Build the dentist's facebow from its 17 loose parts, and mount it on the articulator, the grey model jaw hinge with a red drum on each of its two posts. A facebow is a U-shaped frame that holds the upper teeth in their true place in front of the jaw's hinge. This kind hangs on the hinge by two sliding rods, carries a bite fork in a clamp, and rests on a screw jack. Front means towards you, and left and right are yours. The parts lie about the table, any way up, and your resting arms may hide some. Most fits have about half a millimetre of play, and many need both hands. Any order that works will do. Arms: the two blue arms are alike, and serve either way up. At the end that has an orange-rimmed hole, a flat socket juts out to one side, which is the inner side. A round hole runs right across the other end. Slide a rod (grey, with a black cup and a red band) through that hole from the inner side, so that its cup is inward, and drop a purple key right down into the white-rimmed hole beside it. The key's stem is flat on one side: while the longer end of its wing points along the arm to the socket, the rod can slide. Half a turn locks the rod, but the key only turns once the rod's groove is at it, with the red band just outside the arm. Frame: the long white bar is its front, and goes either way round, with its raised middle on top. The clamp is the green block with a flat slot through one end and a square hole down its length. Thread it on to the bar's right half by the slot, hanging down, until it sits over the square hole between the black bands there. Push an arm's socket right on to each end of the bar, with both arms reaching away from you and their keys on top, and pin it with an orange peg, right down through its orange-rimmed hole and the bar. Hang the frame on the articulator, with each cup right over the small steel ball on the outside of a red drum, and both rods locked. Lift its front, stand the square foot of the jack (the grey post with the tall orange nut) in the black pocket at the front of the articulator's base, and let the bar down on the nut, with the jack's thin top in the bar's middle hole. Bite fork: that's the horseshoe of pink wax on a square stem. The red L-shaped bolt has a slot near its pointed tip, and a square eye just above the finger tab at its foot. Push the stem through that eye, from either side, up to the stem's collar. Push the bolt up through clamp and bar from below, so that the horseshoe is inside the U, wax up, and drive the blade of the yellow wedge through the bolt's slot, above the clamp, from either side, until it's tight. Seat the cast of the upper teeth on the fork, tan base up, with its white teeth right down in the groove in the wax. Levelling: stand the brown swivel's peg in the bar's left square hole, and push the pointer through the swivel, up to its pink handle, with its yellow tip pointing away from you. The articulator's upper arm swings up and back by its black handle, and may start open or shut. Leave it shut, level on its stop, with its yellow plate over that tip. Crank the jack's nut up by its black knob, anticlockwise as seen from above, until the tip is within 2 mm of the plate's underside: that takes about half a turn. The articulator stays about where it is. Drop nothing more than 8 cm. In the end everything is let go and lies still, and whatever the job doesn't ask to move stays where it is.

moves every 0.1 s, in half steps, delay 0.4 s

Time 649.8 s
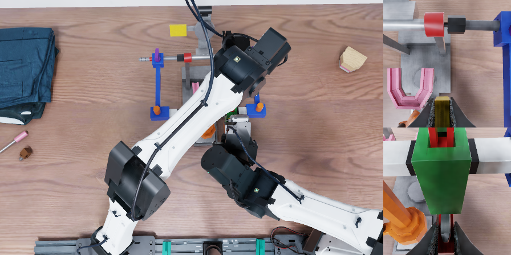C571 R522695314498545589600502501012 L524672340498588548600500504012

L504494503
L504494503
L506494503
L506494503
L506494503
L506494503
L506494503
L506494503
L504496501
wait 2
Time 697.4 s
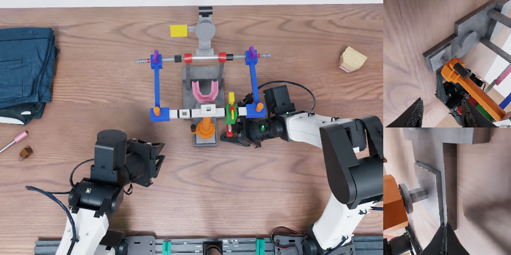C571 R522717313417555503555583494000 L481693303554564555500435576032

R620474546516508477519
R634486555516510470513
R641488564517514464519
R645494563513516460513
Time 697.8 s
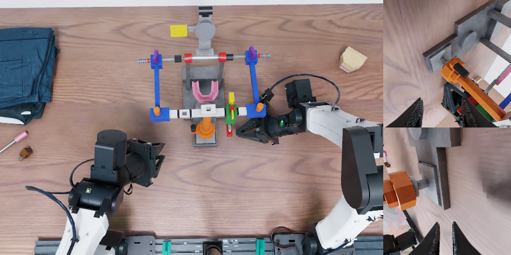C571 R535710316418557508557582491016 L481693303554564555500435576032

R645496563508518457519
R645496563504520454513
R645498565500524453519
R647500565496530453513
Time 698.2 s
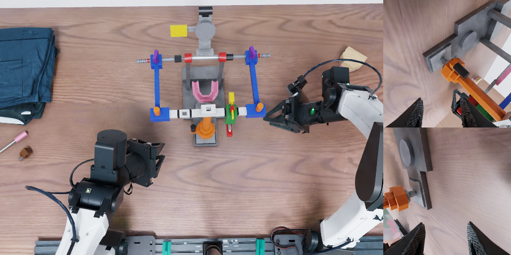C571 R556706326428566520566575490041 L481693303554564555500435576032

R646500567494534452519
R646502567492538452513
R646502567490542452512
R648504567490544452507
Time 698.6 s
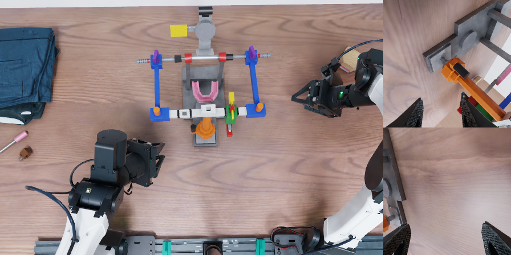C571 R578704339446578531579560485066 L481693303554564555500435576032

R648506569488548451500
R648506571489552449500
R627510574487552449500
R607512574487550449500
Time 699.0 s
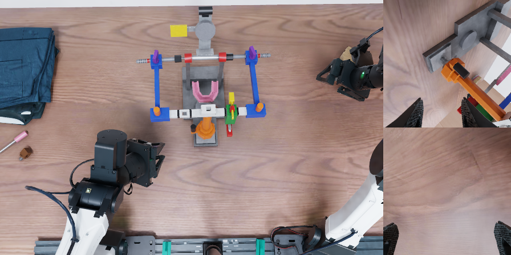C571 R598703353471587539586541472085 L481693303554564555500435576032

R584514564488546453500
R561516554489542457500
R530518538492536464500
R511518528493532470500
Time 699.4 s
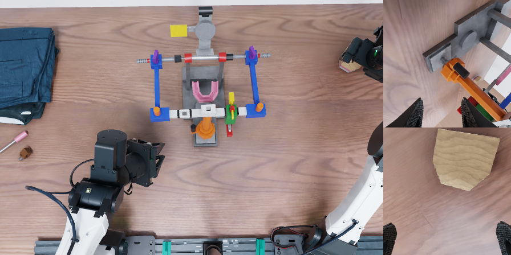C571 R618704369500591541586521453085 L481693303554564555500435576032

R506510513494524479500
R508504503497518485500
R509500497497512491500
R505500497497506493500
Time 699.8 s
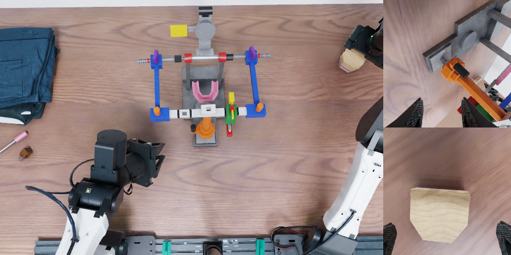C571 R623708378521591536580505441085 L481693303554564555500435576032

R505500497499504496500
R505500497499504496500
R505500497497504495500
R503502496497504495500
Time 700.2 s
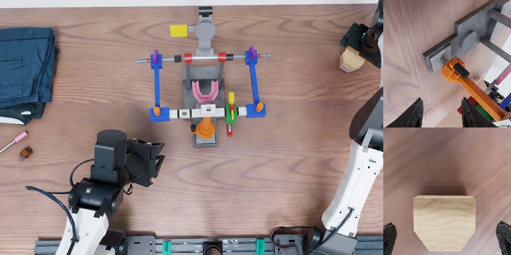C571 R622709379525590535578502438085 L481693303554564555500435576032

R505500497499504496500
R503502496497504495500
R503502496497504495500
R503502496497504495500
R505502497497506495500
R505502497497504495500
R505502497497504495500
R503504496497504495500
R503502496497504495500
R510514502499508494500
R515526509500510490500
R516540513499510492500
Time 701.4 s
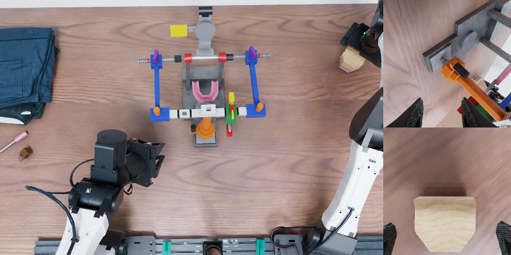C571 R622709379525590535578502438085 L481693303554564555500435576032

R513554508495510493500
R511548506495508493500
R513530506497508493500
R522512502499510492500
R535506498499512492500
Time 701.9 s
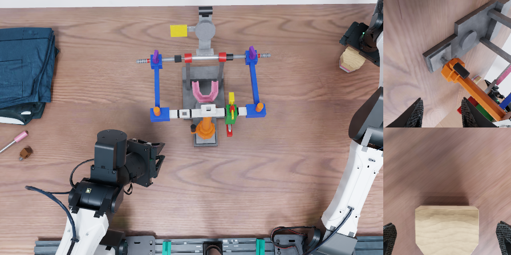C571 R623713382526589536578502437085 L481693303554564555500435576032

R531506495499512494500
R525508496499510494500
R523506494497510493500
R521504494497510493500
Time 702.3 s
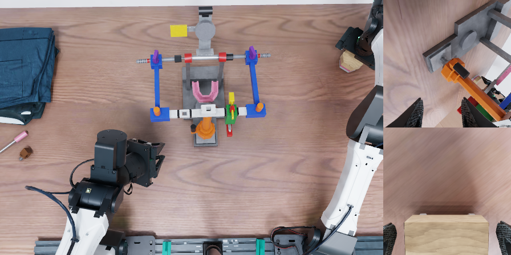C571 R624717383527590536578502437085 L481693303554564555500435576032

R507506495497506495500
R491508496494500497500
R491508494
R499508494
